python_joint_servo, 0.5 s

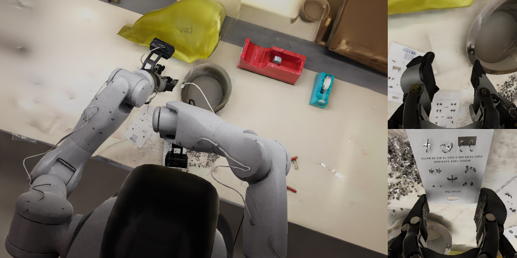R joints 7 -105 -47 -72 -104 -44 -20, 324 72 26, 0 0 -100, -23 97 0, 67. L joints 67 -74 -68 -97 59 14 -74, 467 142 97, 41 -25 -88, -19 -96 19, 46. Camera 181 -34 1454, 12 4 -99, 30 -95 0
right.servo_j([0.116, -1.824, -0.816, -1.256, -1.821, -0.769, -0.353])
right.gripper.move(0.067)
left.servo_j([1.162, -1.289, -1.185, -1.690, 1.038, 0.247, -1.289])
left.gripper.move(0.046)

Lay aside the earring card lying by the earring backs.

right.servo_j([0.181, -1.805, -0.782, -1.313, -1.804, -0.791, -0.355])
right.gripper.move(0.058)
